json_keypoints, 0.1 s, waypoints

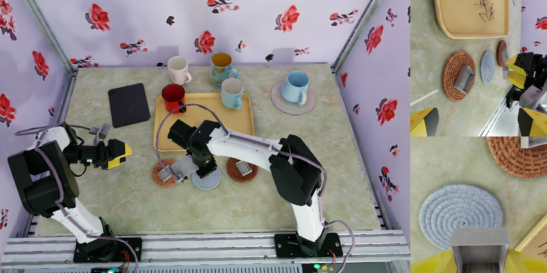R 245 19 76, 14 4 -99, 85 51 14, 36. L 268 261 116, 19 -86 -47, -6 -49 87, 67. Camera -158 16 955, 51 -1 -86, -2 -100 0
{"right": {"points": [228.1, 14.8, 194.6, 221.3, 4.6, 72.0, 268.9, 33.4, 79.8]}, "left": {"points": [245.4, 364.6, 172.4, 265.6, 239.9, 153.9, 270.7, 282.3, 78.1]}}

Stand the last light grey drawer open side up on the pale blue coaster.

{"right": {"points": [219.4, 23.8, 178.1, 215.7, -10.3, 60.1, 259.3, 19.5, 61.9]}, "left": {"points": [244.6, 365.1, 171.4, 265.6, 240.3, 154.3, 270.8, 282.4, 77.6]}}
